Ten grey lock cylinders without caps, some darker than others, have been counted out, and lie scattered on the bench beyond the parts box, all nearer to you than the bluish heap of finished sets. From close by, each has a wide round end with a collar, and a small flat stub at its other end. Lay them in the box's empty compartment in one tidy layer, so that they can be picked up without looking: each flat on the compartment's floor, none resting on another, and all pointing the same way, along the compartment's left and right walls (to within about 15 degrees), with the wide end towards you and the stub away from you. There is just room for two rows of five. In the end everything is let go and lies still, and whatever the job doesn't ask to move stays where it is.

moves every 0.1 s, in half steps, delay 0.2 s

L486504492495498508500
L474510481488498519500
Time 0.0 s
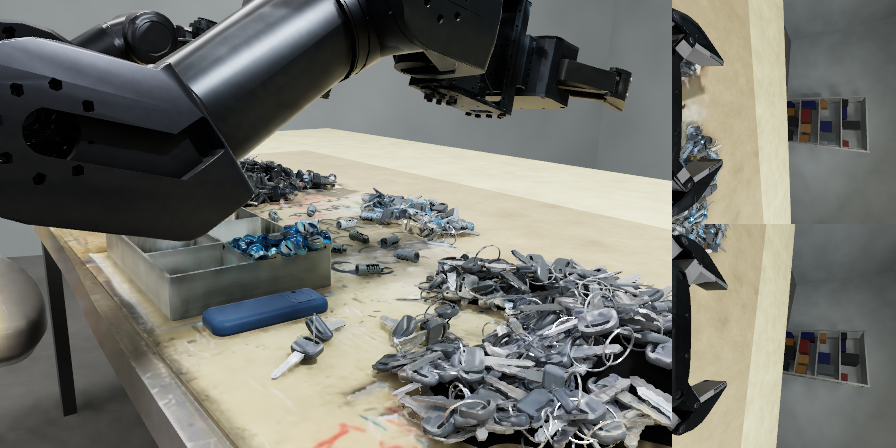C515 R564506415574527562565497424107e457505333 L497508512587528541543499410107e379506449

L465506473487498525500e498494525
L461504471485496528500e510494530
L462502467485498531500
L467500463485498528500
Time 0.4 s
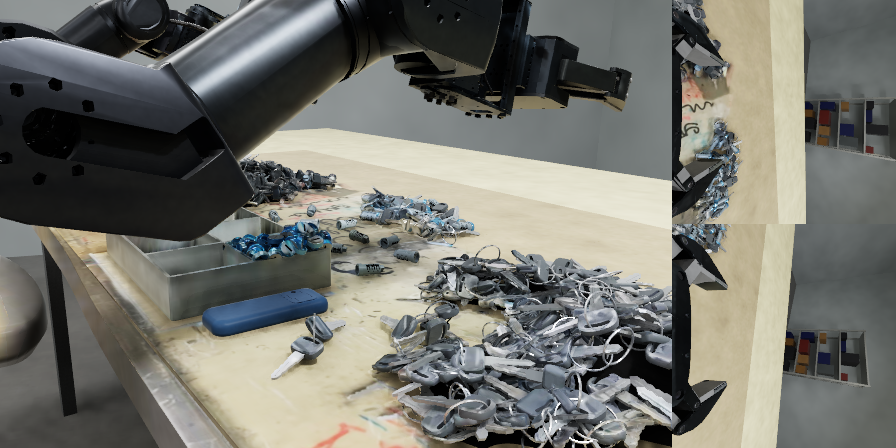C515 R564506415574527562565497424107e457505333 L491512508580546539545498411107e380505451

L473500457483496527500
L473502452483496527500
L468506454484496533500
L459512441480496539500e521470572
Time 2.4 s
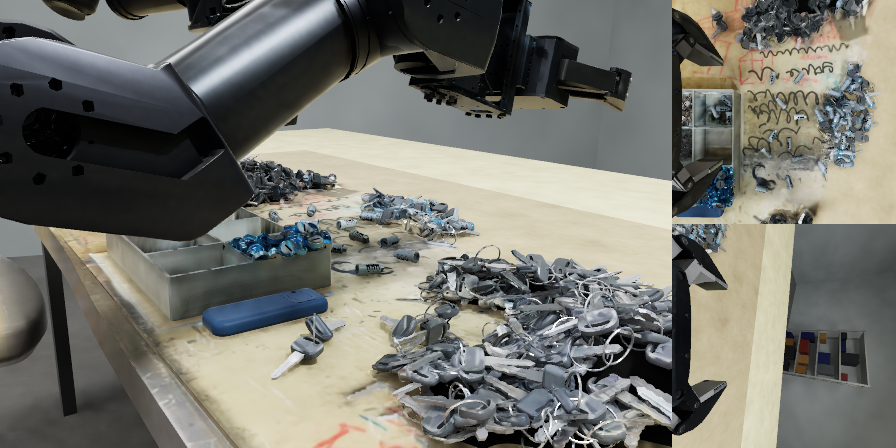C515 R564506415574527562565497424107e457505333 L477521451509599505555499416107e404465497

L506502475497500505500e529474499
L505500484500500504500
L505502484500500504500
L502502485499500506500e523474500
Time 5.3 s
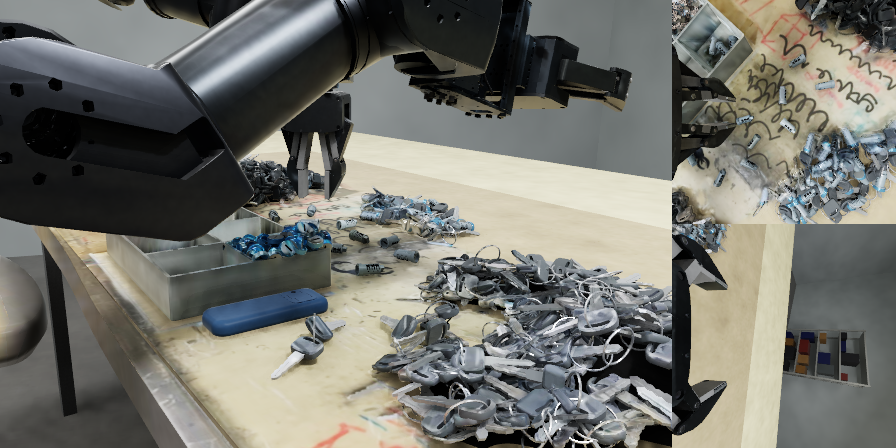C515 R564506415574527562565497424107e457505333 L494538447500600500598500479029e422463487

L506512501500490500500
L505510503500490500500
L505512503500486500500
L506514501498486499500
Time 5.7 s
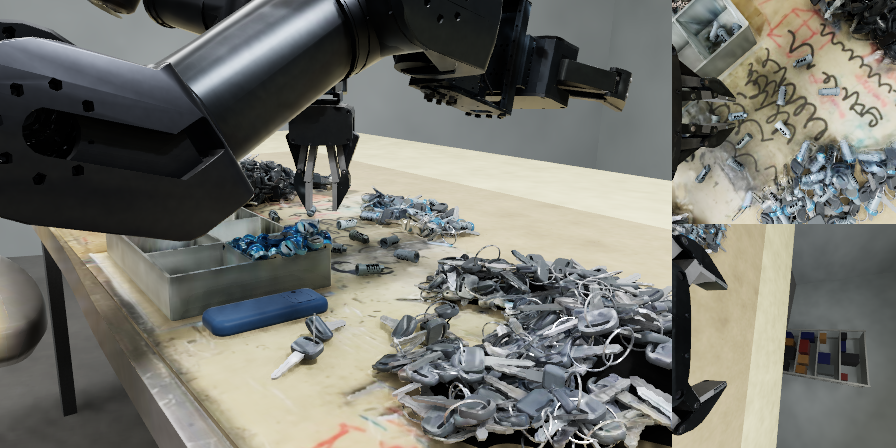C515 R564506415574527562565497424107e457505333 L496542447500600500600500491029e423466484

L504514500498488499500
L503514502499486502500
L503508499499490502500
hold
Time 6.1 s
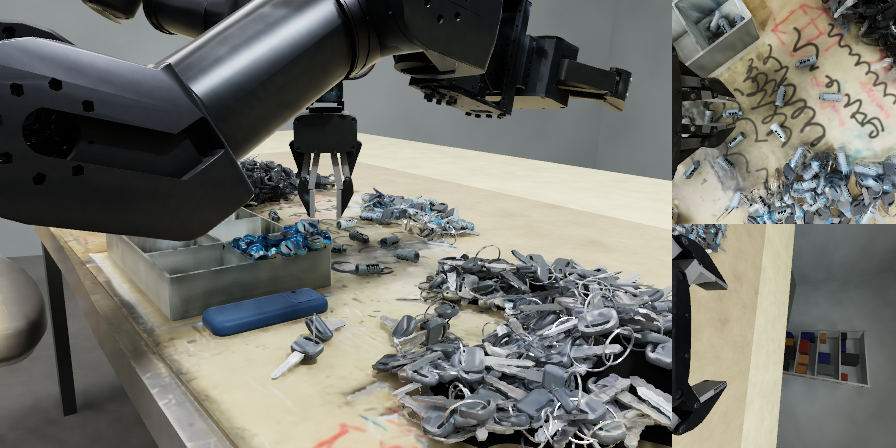C515 R564506415574527562565497424107e457505333 L497545448500600500600500501029e424467483

hold
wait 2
L501520503
L500538504500496500500
L494538501
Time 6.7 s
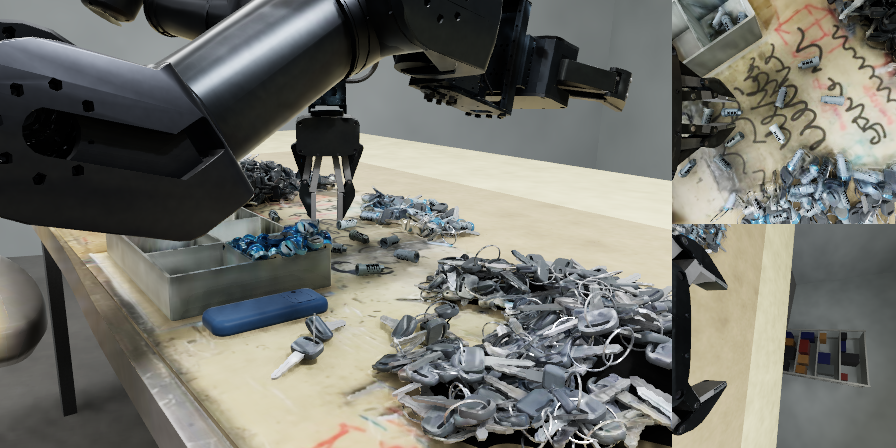C515 R564506415574527562565497424107e457505333 L497546448500600500600500504029e424468481

L494528499
L498518499
L498512499
L498506499500500500471e493512496
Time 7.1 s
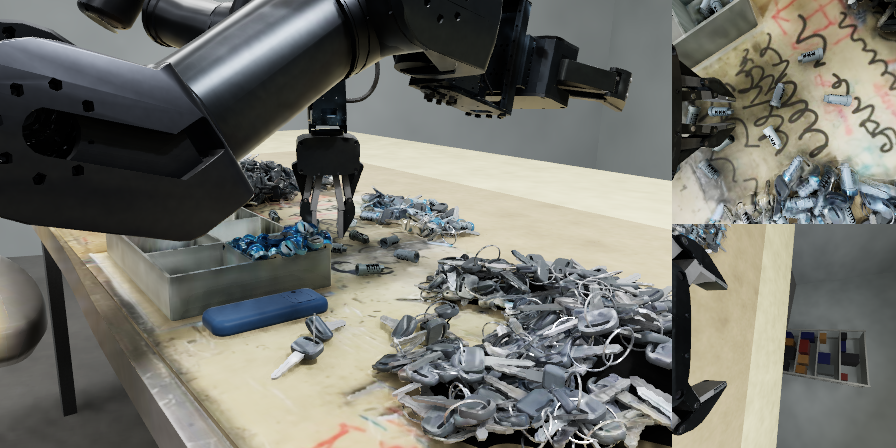C515 R564506415574527562565497424107e457505333 L497552449500600500600500506029e424471480

L498502499500500500471e492510497
L497502498500500500484
L497502501500500500489
L497500501500500500489
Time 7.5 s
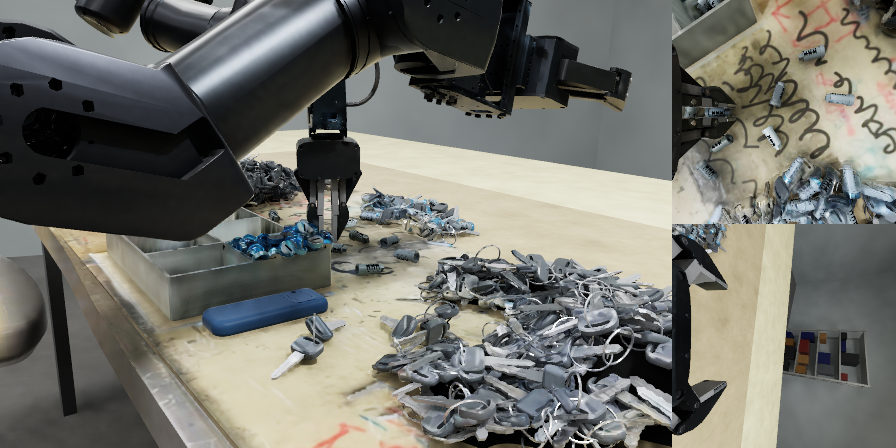C515 R564506415574527562565497424107e457505333 L497553448500600500600500506012e423473479

L499502502500500500489
L499480502502502501490
L498456503502504501490
L501444503505518503490
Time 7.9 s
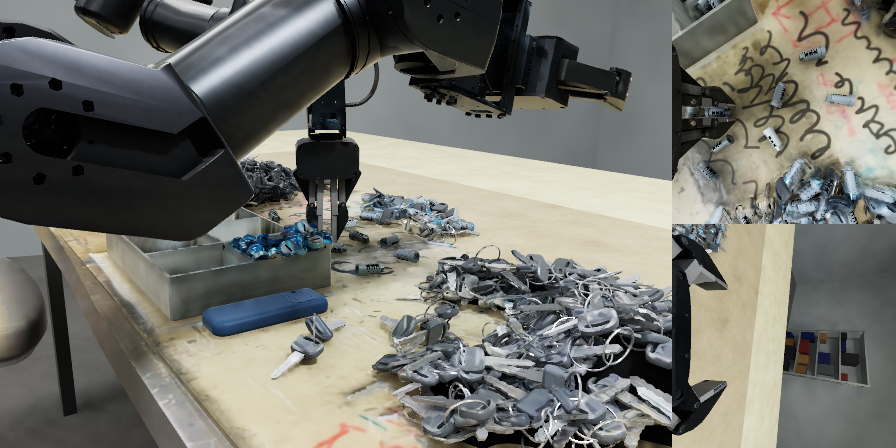C515 R564506415574527562565497424107e457505333 L497552448500600500600500506012e423472479

L498446503510532506490
L489454495513536506490
L478460491514536508490
L467476482513536510490e517456511
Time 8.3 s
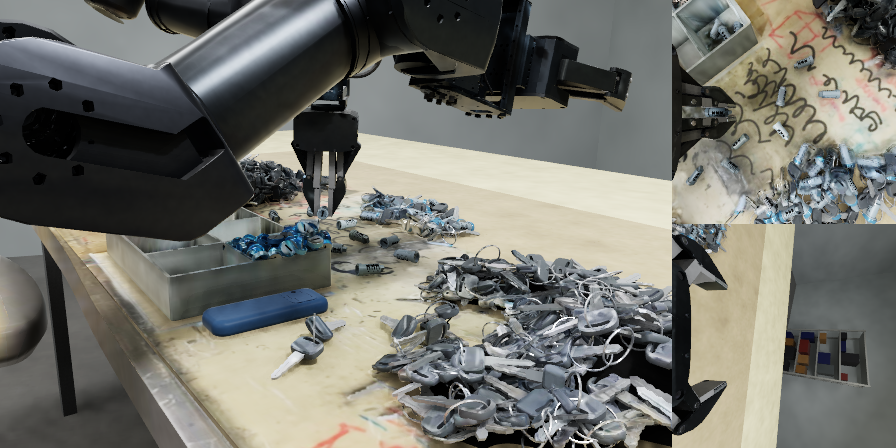C515 R564506415574527562565497424107e457505333 L496542447496600504599504491012e425466482

L465486480511536509490e518456509
L460492477510538511490
L458496476510536514490
L459498475510534514490
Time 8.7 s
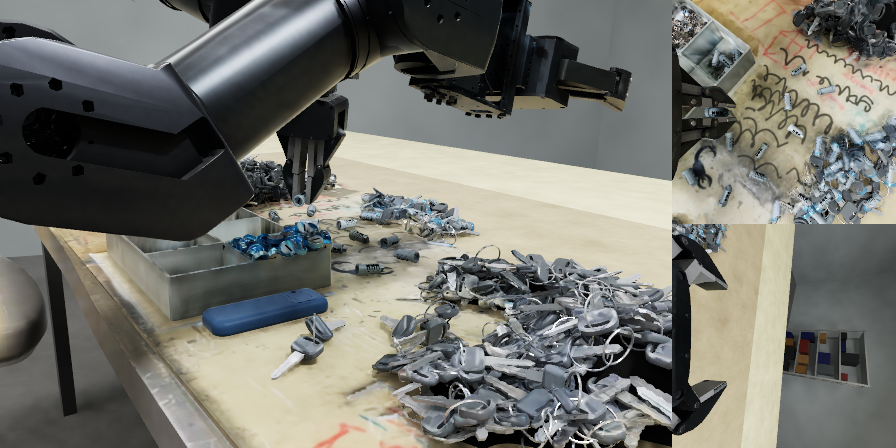C515 R564506415574527562565497424107e457505333 L489538443491599513593512466012e428459484

L460498473509536513490e525468490
L460500473508536514490e527464486
L460498477509536515490
L477498488505520510490
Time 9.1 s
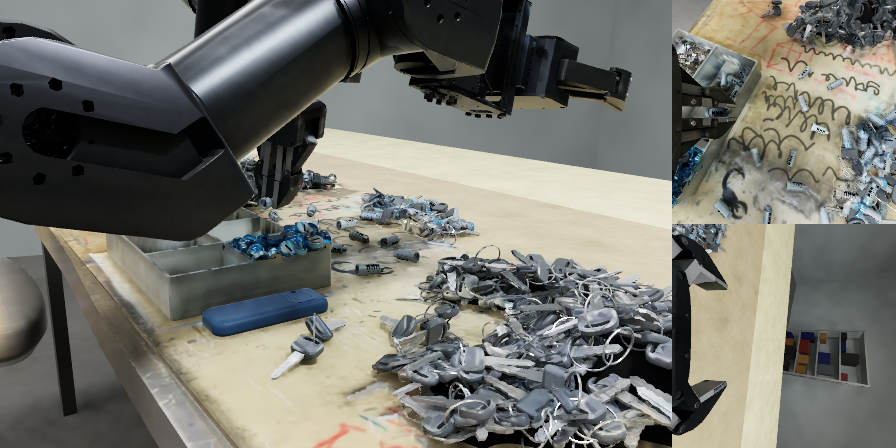C515 R564506415574527562565497424107e457505333 L480538437486597521580524445012e432455482

L479500489504516509490
L475500487505520510490
L473502483504522509490e520480484
L485502490501512506490e516478489
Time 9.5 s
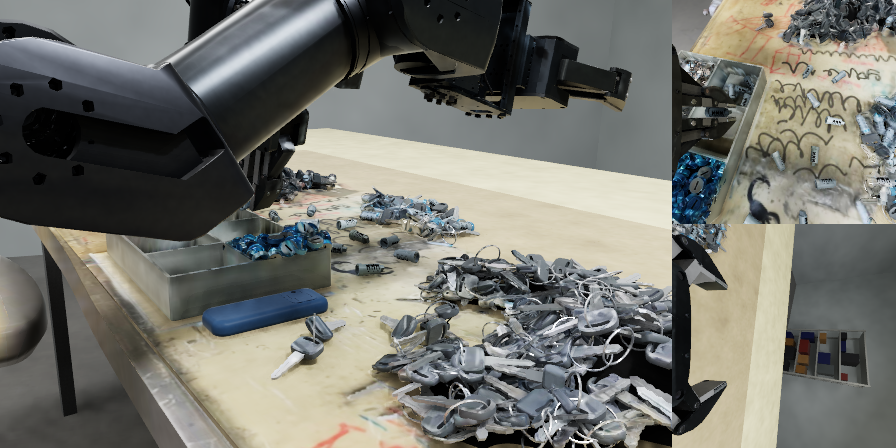C515 R564506415574527562565497424107e457505333 L475537433482594527567532433012e435452480

L491500499504510505490
L488502497503512507490
L487504494503512507490
L489504495503510507490
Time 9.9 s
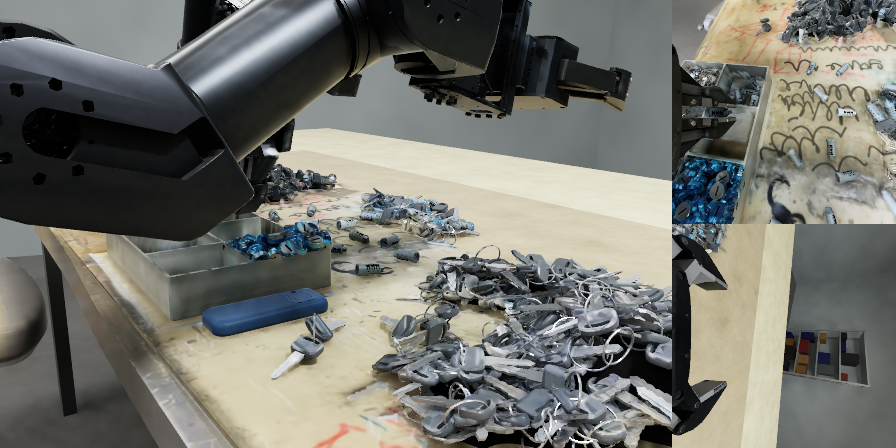C515 R564506415574527562565497424107e457505333 L471538430480593530559536427012e438449478

L489504495503510507490
L487504494501510506490
L489504495502508504490
L493502500
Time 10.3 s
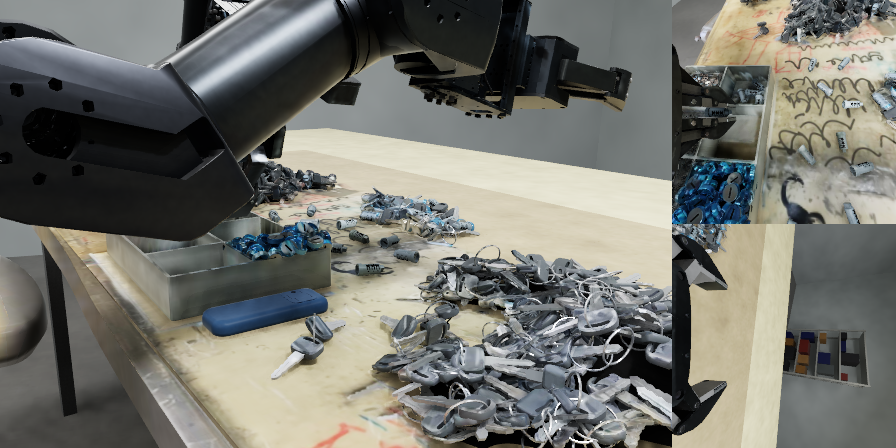C515 R564506415574527562565497424107e457505333 L469539429479592533552539424012e439450476

hold
hold
hold
hold
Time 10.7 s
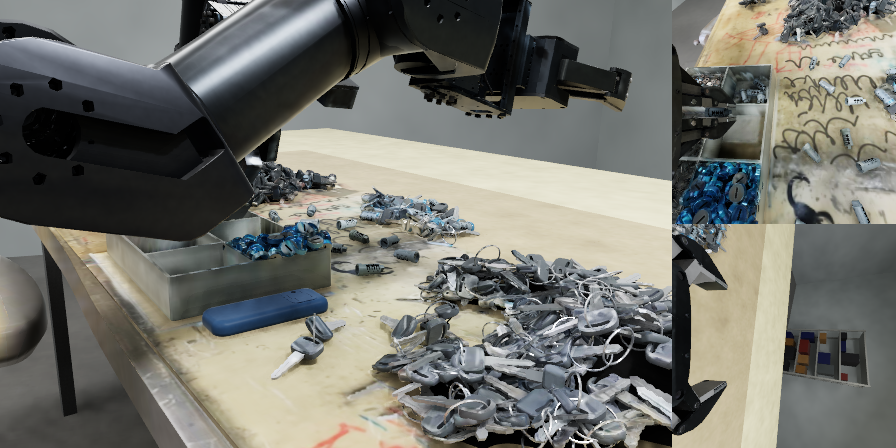C515 R564506415574527562565497424107e457505333 L468539428478591534549540423012e439450475

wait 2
L502516501
L503530502
L498538499
L495538497
L495536497
L495532497
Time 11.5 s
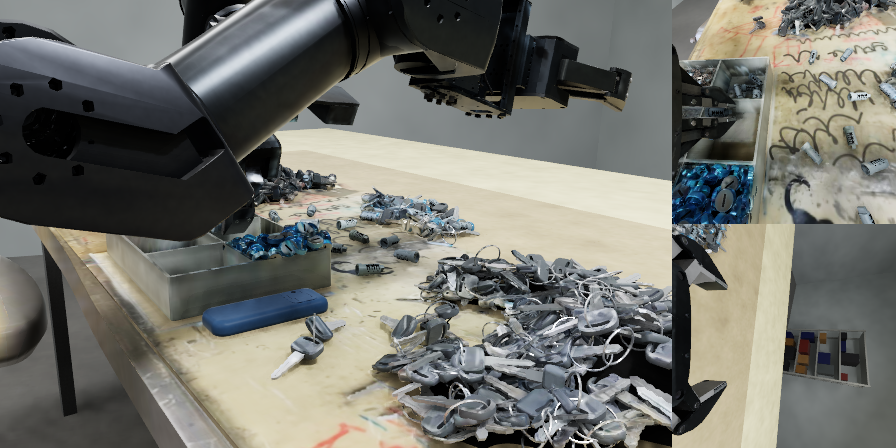C515 R564506415574527562565497424107e457505333 L468544429479591535549541423012e440452474

L497524498
L497518498
L499510497500498500514
L499504497
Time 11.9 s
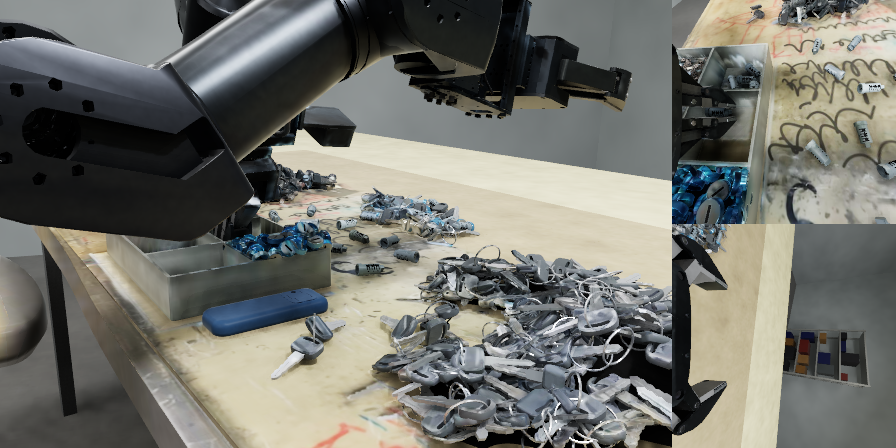C515 R564506415574527562565497424107e457505333 L467550429478591535549541423012e439455472

hold
L501500498500500500493
L500502500500500500491
L500502500500500500494
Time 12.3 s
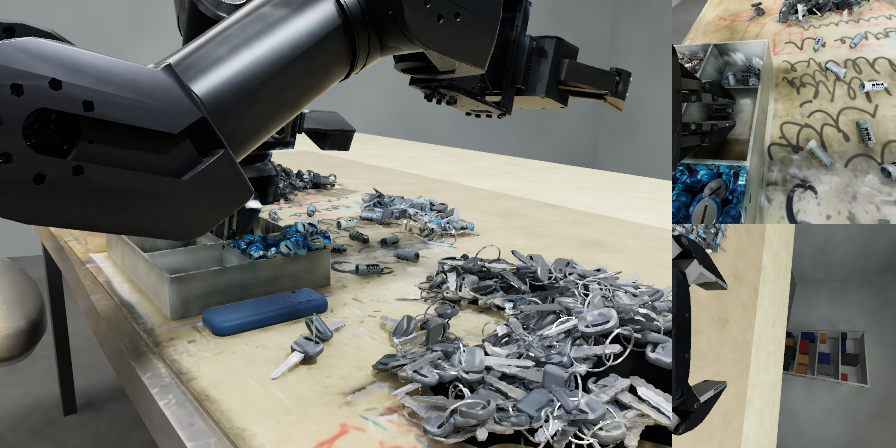C515 R564506415574527562565497424107e457505333 L467551429478591534549541423021e439456472

hold
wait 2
L501490498
L501478498
L509448496
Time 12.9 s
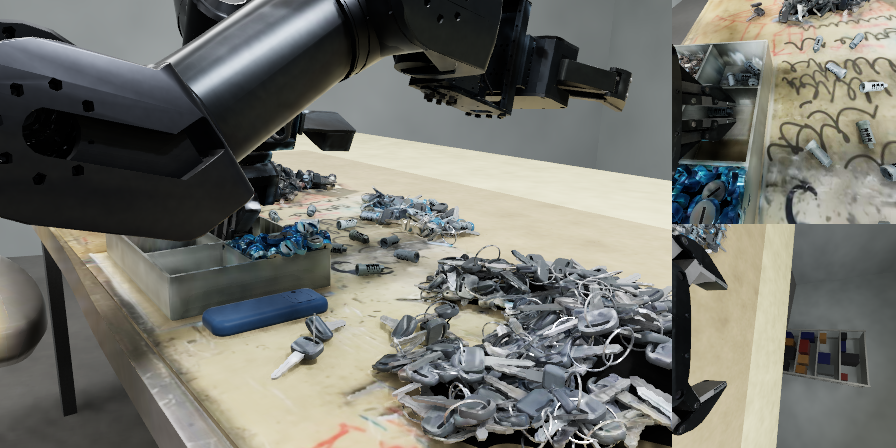C515 R564506415574527562565497424107e457505333 L467551429478591535549541423015e440455472

L518428494
L521442523489508498500e486466538
L518464554482518498500
L514480553489512498500
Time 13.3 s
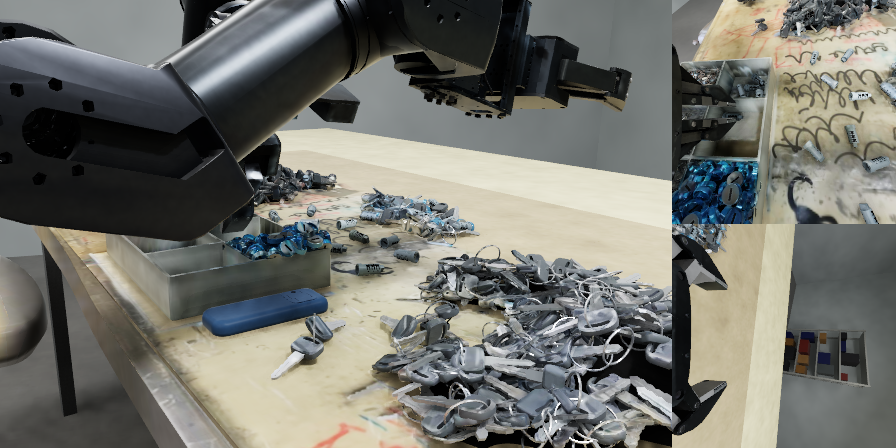C515 R564506415574527562565497424107e457505333 L468541428478592534547540421015e439451474

L515486552488514497506
L514492561483522497506
L516492562490512496500
L513496558490514496508
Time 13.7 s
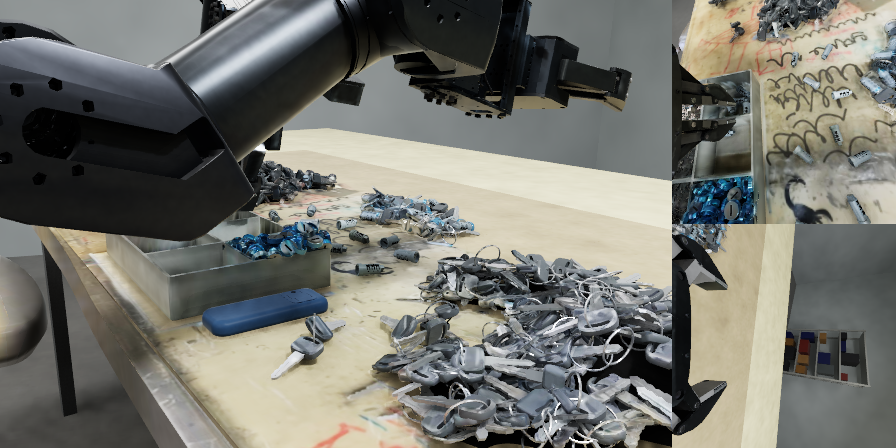C515 R564506415574527562565497424107e457505333 L471538438483595525536530411018e434446483

L514498565486522496507
L512496560490512496505
L513496558490512496500
L512498564486522496500
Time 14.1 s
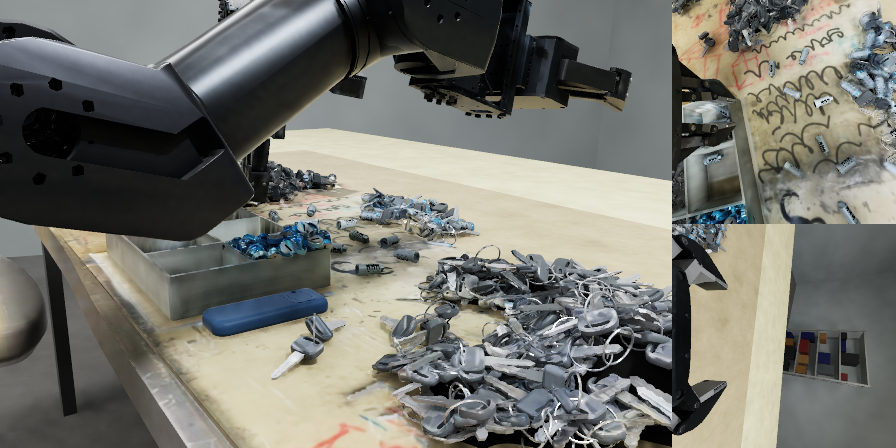C515 R564506415574527562565497424107e457505333 L473538450488598518524520405026e428442490

L512496560490514496500
L511500554492512495500
L512504552490518494500
L514502553492514495500
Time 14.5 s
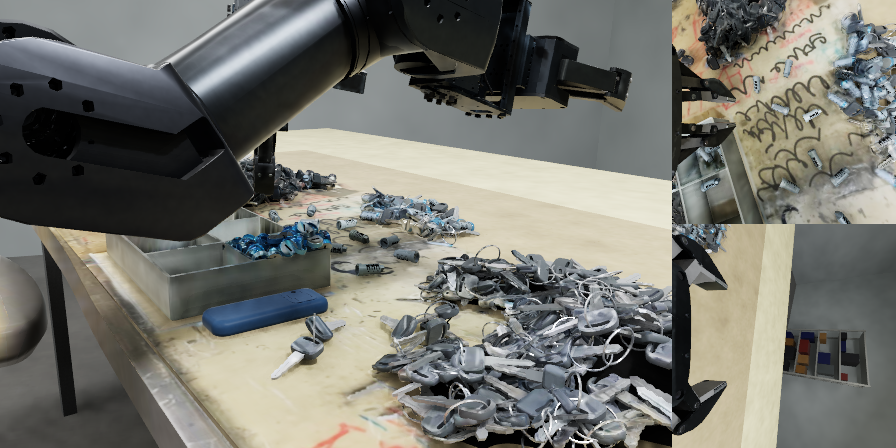C515 R564506415574527562565497424107e457505333 L475538461493599510512511401027e425439493

L511498528495506497500
L507506519495506497500
L507516516495510497500
L504516517495506497500
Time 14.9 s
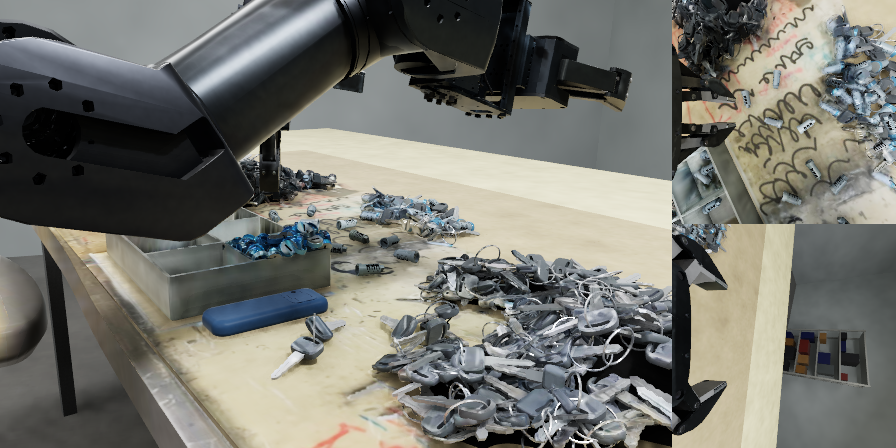C515 R564506415574527562565497424107e457505333 L476539469496600505502505400027e423439494

L504514509495506497500
L504510509
L502510508497504498500
L504510509497506498500
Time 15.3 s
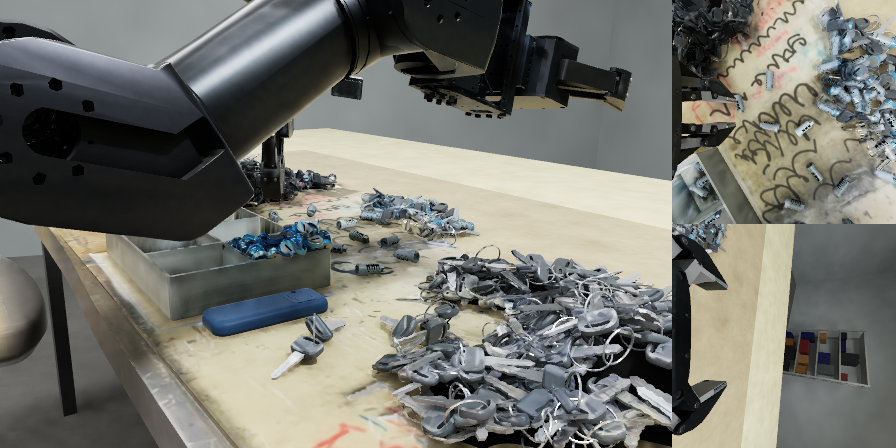C515 R564506415574527562565497424107e457505333 L477543472499600502496502400027e423441494

L504510509497504498500
L503508507
L502502501498540499500
L502498501500548500500
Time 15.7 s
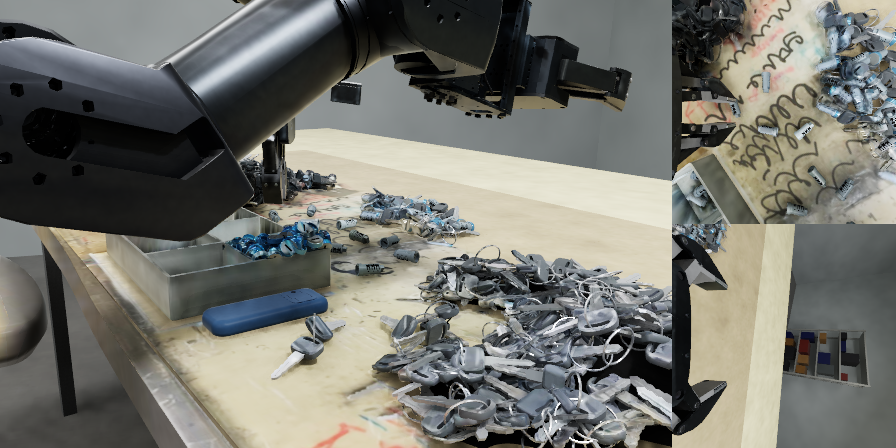C515 R564506415574527562565497424107e457505333 L477545474500600500493500400027e423441494

L503494492500558500500e508492495
L501498498500550500500e503494499
L502496489497562501500
L502496497500550500500
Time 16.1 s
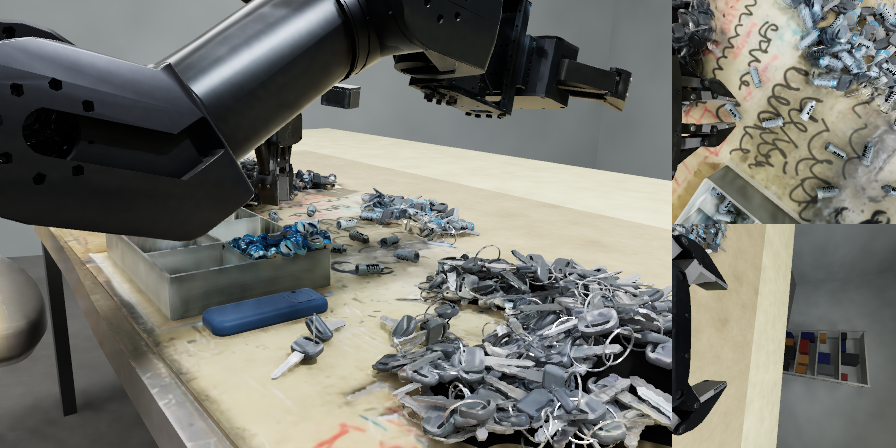C515 R564506415574527562565497424107e457505333 L477546475500600500458500409027e424439494

L496496495502564501500
L502498501500596500500
L491498499502608501500
L490498505502560501500e490478508
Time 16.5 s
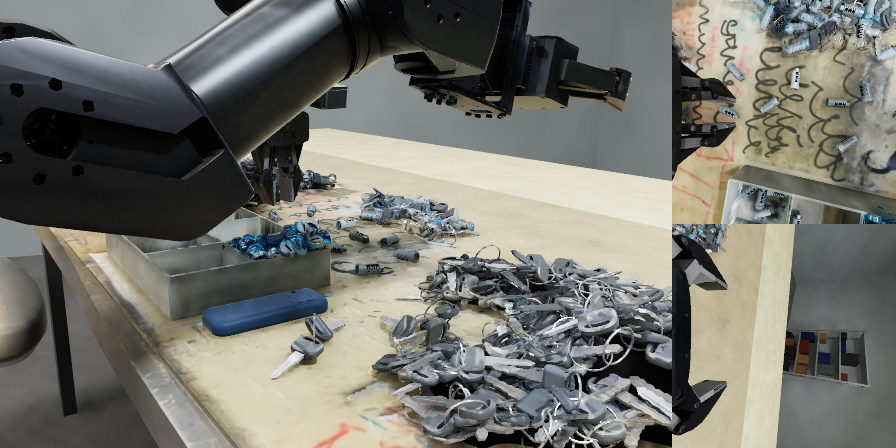C515 R564506415574527562565497424107e457505333 L479545474501600499420500440027e424435494

L490498505501514503500e490500508
hold
L500498496
hold
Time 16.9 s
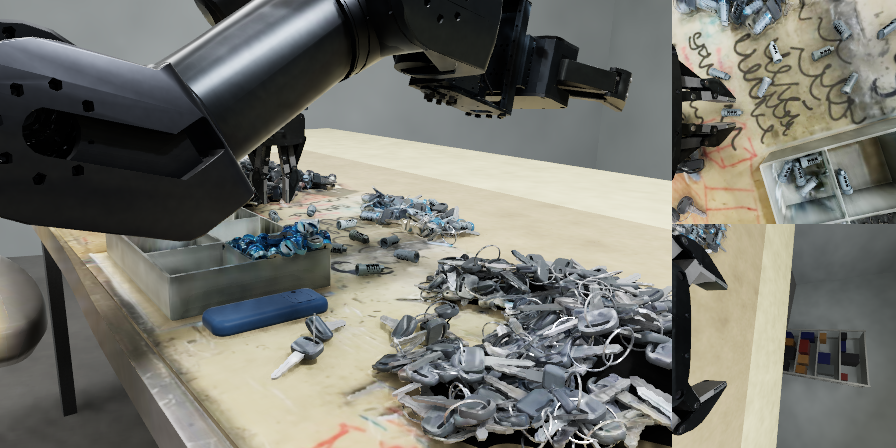C515 R564506415574527562565497424107e457505333 L477545474500600500404500474027e424430494

hold
L502518497
L502536497
L500536496
L499528497
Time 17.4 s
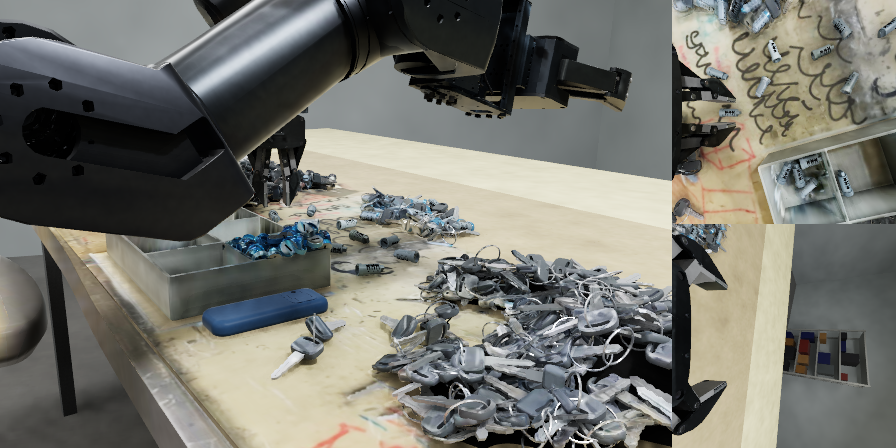C515 R564506415574527562565497424107e457505333 L478547474500600500404500474027e424431494

L500516500
L498510499
L501504498501500498472
L501502498500500500472
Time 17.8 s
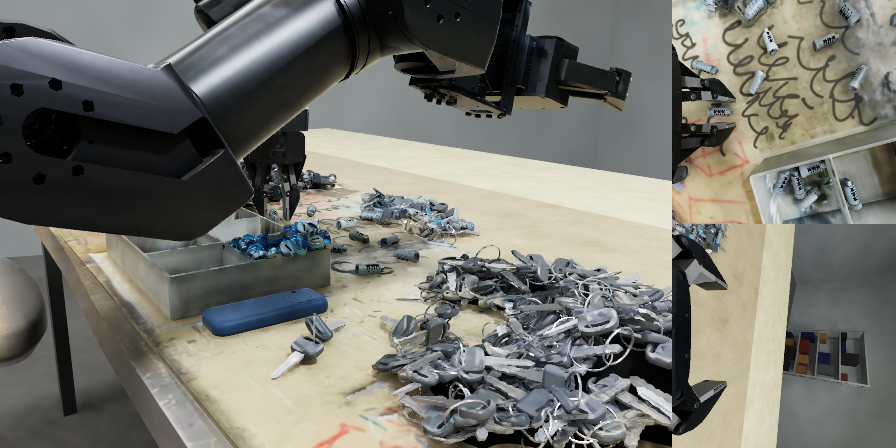C515 R564506415574527562565497424107e457505333 L477552474500600500404499473027e425435493

L499502497500500500484
L501500498500500500489
L501500498498500499489
L501500498498500499489
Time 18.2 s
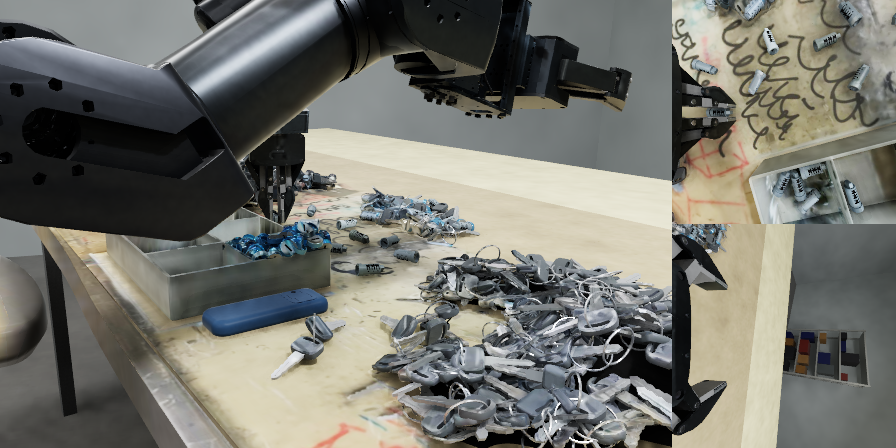C515 R564506415574527562565497424107e457505333 L477552474500600500404500473012e425435493

L501482498
L501464498
L501440494495490497490
L504426486490482494490
L508452491493442496490
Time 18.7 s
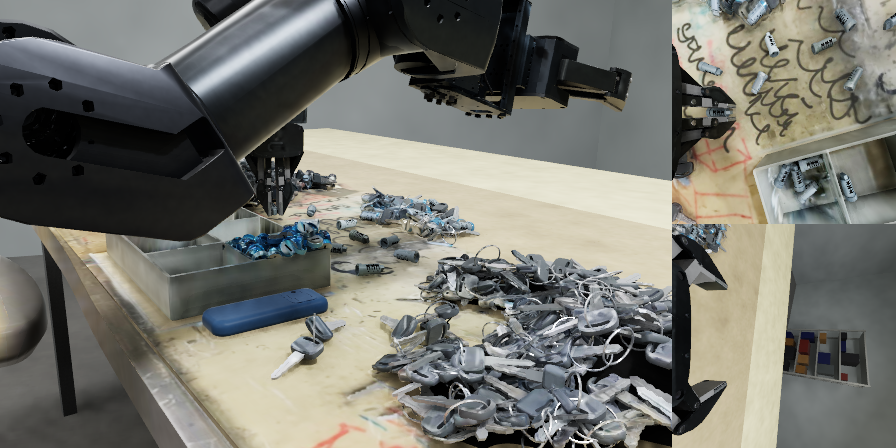C515 R564506415574527562565497424107e457505333 L477548473500600499404499472012e424433494

L508482498497404501490e485560509
L506498494496394502490e486592503
L506502487492392502490
L505502492492392502490
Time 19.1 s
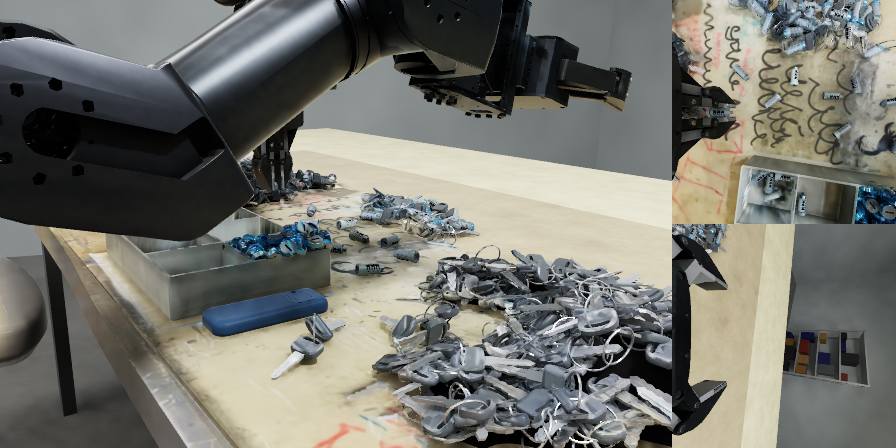C515 R564506415574527562565497424107e457505333 L477540473502600498430500428012e419436497

L504502498493386503490
L498492473489414503490
L493484451486440500490e458528514
L492484445488470497490
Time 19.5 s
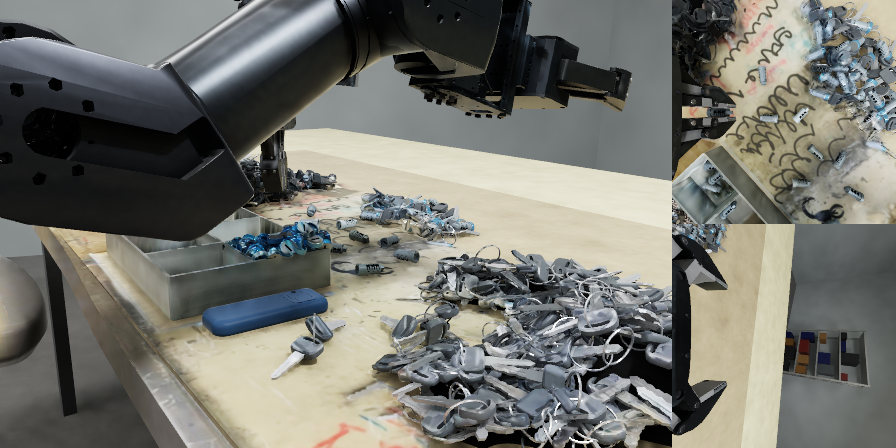C515 R564506415574527562565497424107e457505333 L478540470504600495491495401012e415449497

L494492435487480494490
L494498430486480496490
L490500430486482496490
L492500429486482496490
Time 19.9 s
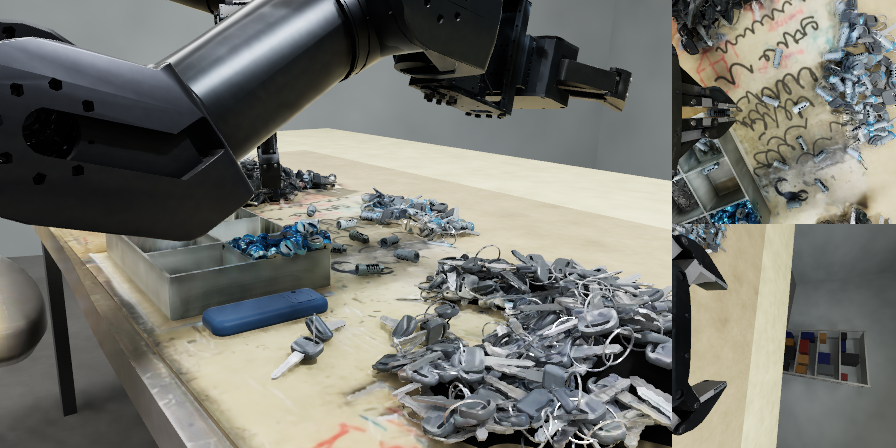C515 R564506415574527562565497424107e457505333 L477537459509599487517486402012e409454499

L492500426485480498490
L491500431485482498490
L490500430485482498490
L491500431485480498490e477542488
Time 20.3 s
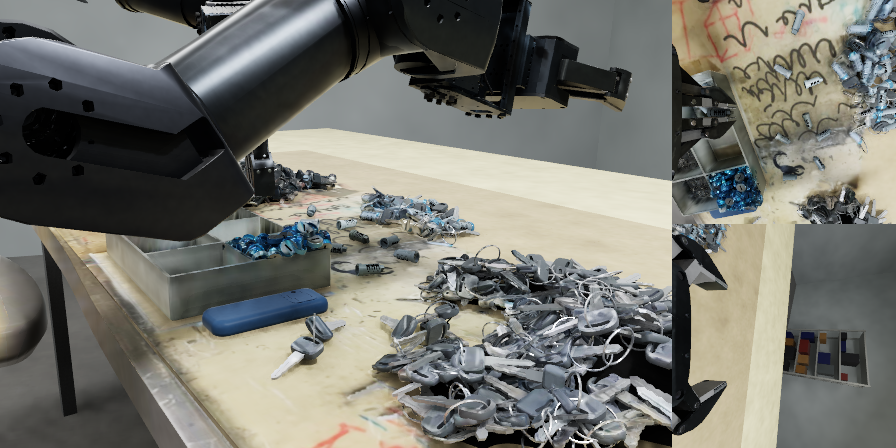C515 R564506415574527562565497424107e457505333 L476537444514597479530476408012e404459499

L490500433486482500490e481542486
L493500458490490501490
L495502464491492499490
L500502467491490499490
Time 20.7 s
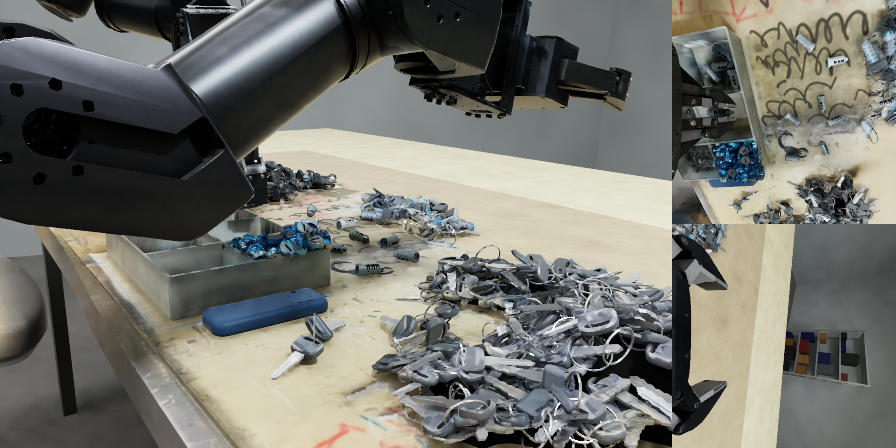C515 R564506415574527562565497424107e457505333 L475537432518594472541467415012e401466497

L495504466493492500490
L499502471494494499490
L499502476496496500490
L500500481496496500490
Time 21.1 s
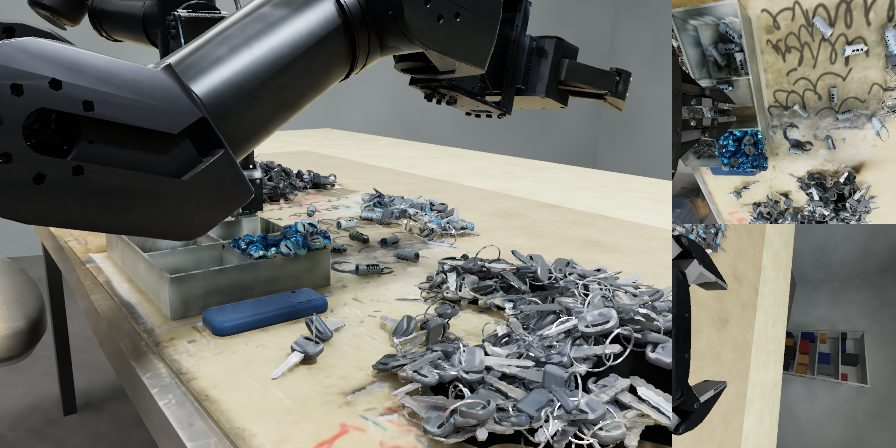C515 R564506415574527562565497424107e457505333 L474538425520593469546463419012e400469495

L499500483496496500490
L501500484496494500490
L501500484496494500490
L500500486
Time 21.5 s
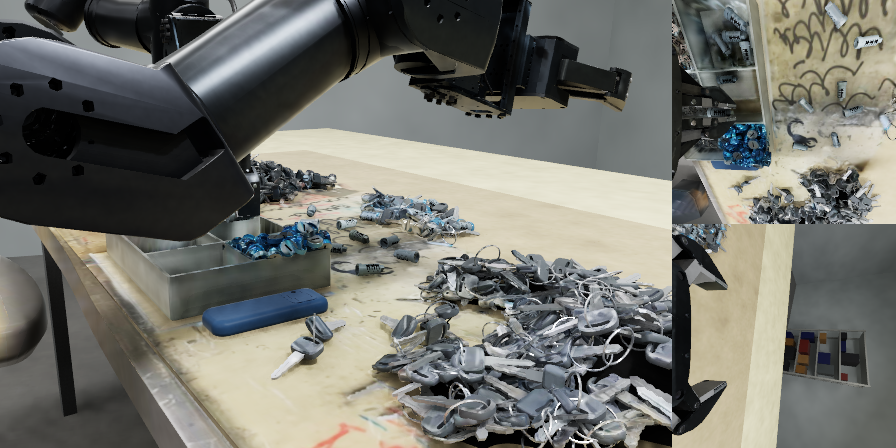C515 R564506415574527562565497424107e457505333 L474539422521592467548460422012e399471494

L501500491
L500498496
hold
hold
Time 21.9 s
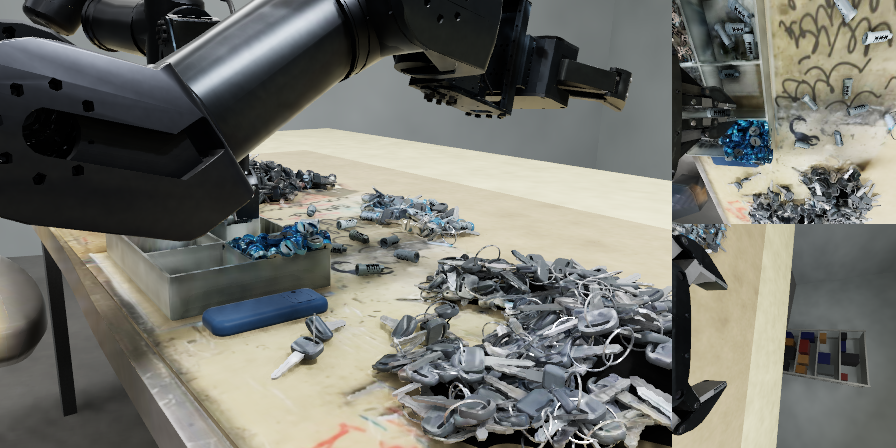C515 R564506415574527562565497424107e457505333 L474539420522591466549459423012e399473494

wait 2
L500516500
L500532500
L495542497
L494540494
L494536494
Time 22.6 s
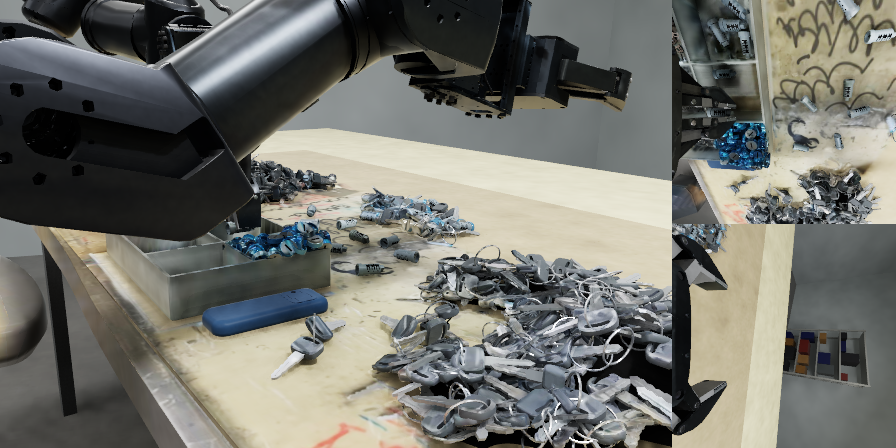C515 R564506415574527562565497424107e457505333 L474542420523591466550459424012e399474493

L493532496
L493526496
L495520497
L498510496499500502514
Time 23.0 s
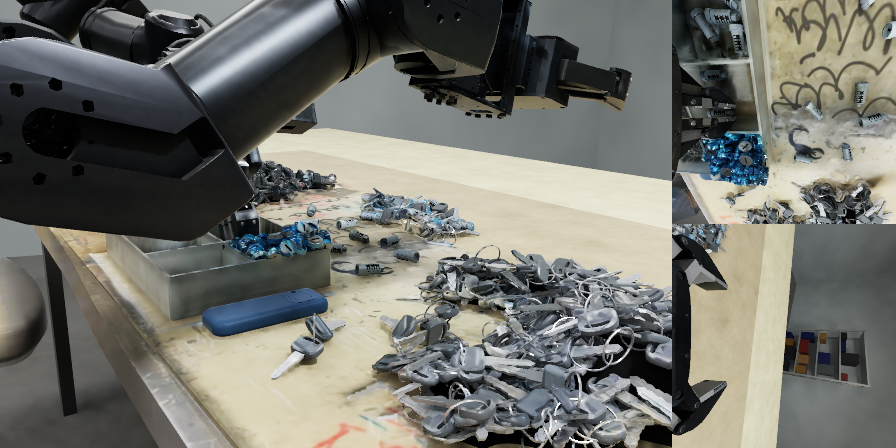C515 R564506415574527562565497424107e457505333 L473549419523591466550459424012e399476491

L499504497
hold
L498502499500500500493
L498502499500500500492
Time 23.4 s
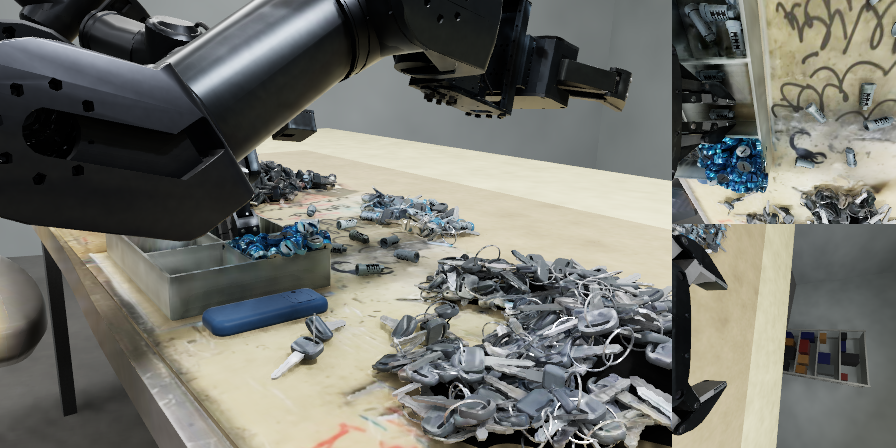C515 R564506415574527562565497424107e457505333 L473551419522591466550459424022e399476491

L498502499500500500494
hold
hold
hold
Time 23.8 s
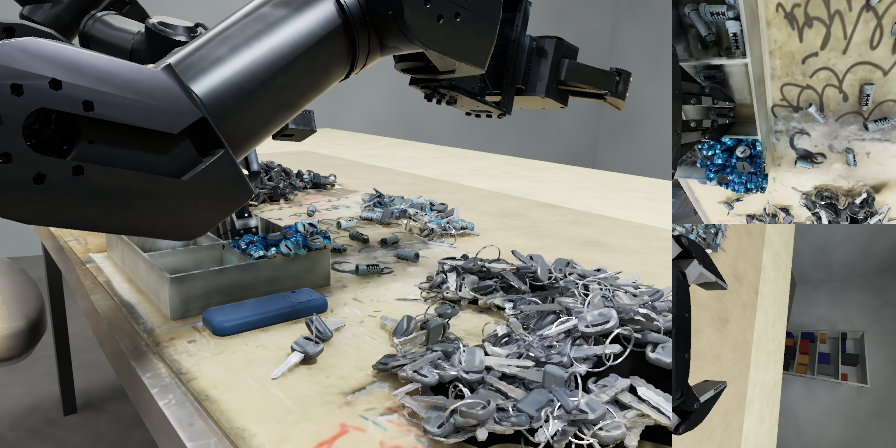C515 R564506415574527562565497424107e457505333 L473551419522591466550459424015e399476491

hold
L498490499
L500478500
L502450508
L504428519
L517440541508512498500
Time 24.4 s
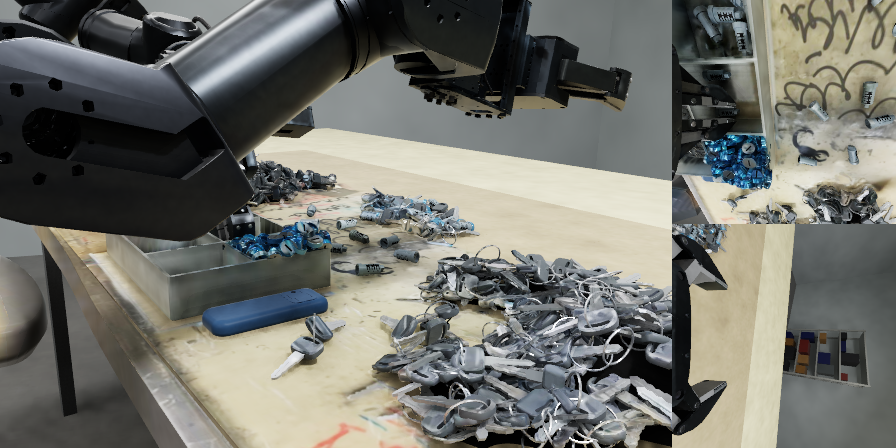C515 R564506415574527562565497424107e457505333 L472547419521591466550460424015e399475492

L526462561518524497500e523468512
L536478574521526497506e532468509
L535486572518528497506
L534492573519528500511
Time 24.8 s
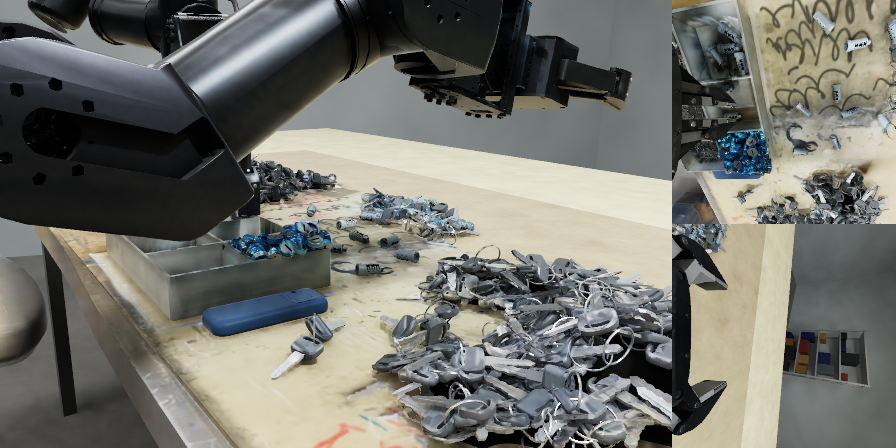C515 R564506415574527562565497424107e457505333 L474539427518594470540466415016e401469495

L533494572519528500508
L531496571519528500505
L530496573520528503500
L531496571518528504500
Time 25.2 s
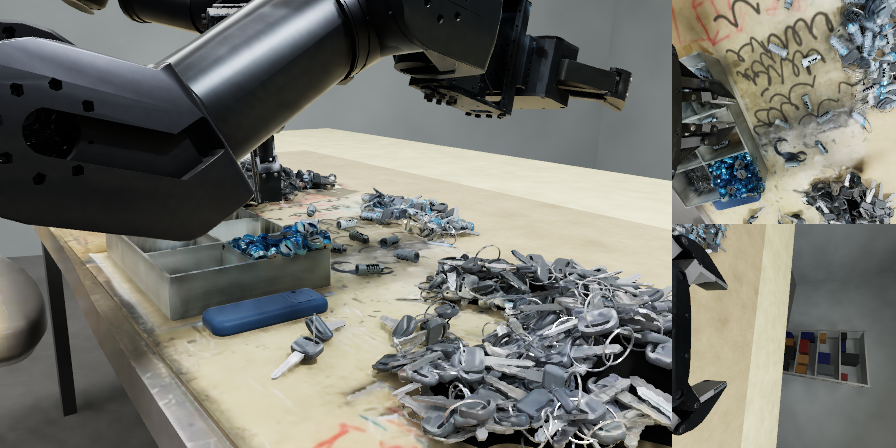C515 R564506415574527562565497424107e457505333 L479538441512597479520477405026e410462495

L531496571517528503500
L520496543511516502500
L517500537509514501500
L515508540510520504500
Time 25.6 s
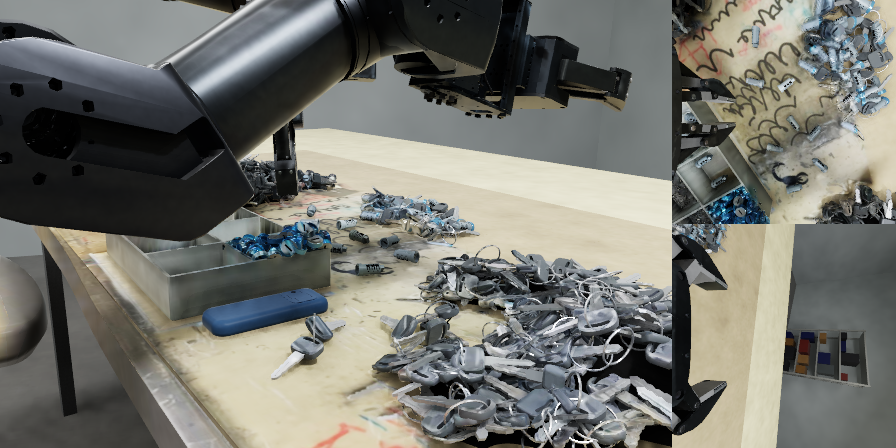C515 R564506415574527562565497424107e457505333 L484538455506599489501489401027e419456493

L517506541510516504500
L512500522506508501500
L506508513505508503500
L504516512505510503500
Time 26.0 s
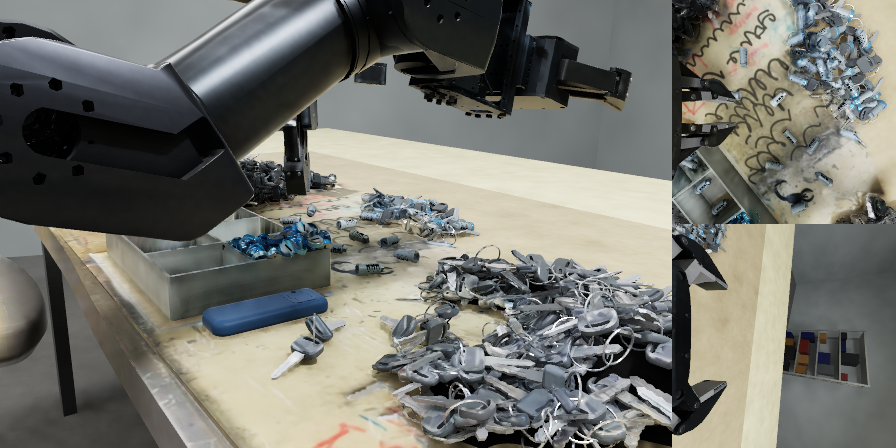C515 R564506415574527562565497424107e457505333 L487539462504600494490495401027e424453490

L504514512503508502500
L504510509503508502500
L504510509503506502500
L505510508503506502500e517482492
